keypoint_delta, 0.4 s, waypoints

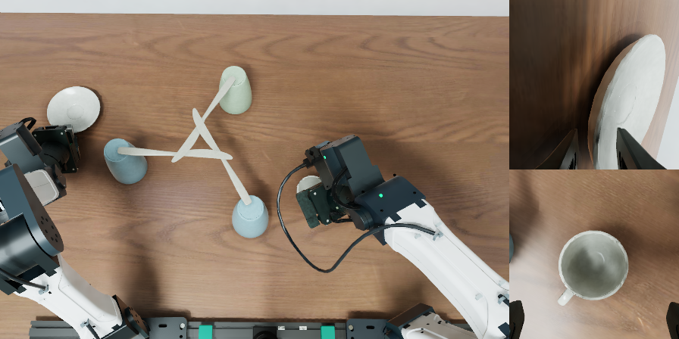R 144 792 235, -18 92 34, 88 0 47, 91. L -399 876 395, -5 62 78, -5 -78 62, 26. Camera 899, 1 94 34, 100 -1 0

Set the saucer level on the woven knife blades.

R499500500497501498505501503 L499499501503521483500481515
